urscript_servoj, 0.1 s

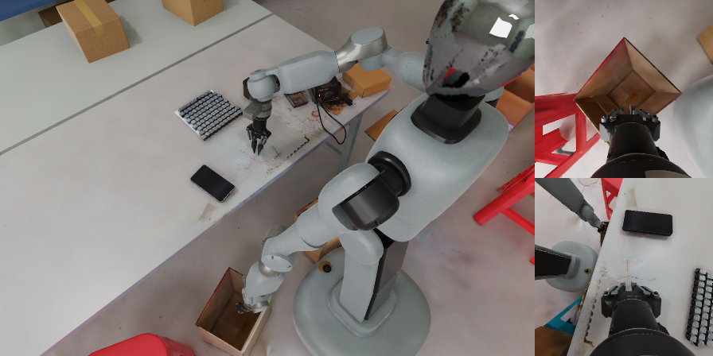R joints 12 83 -72 60 20 -31 -63, 523 60 26, -6 18 -98, 96 28 -1, 17. L joints 46 -71 121 -17 -125 -3 0, 221 419 -463, 18 14 -97, -40 -90 -20, 16. Camera -152 625 1105, 42 -39 -82, -68 -74 0
servoj([0.2081, 1.4547, -1.2548, 1.0428, 0.3439, -0.5395, -1.1066]) # right
rq_move(213) # right
servoj([0.8099, -1.2395, 2.1034, -0.2986, -2.1772, -0.0543, 0.0006]) # left
rq_move(214) # left

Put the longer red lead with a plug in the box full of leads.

servoj([0.1994, 1.4575, -1.2569, 1.0356, 0.3432, -0.5324, -1.0994]) # right
rq_move(212) # right
rq_move(212) # left
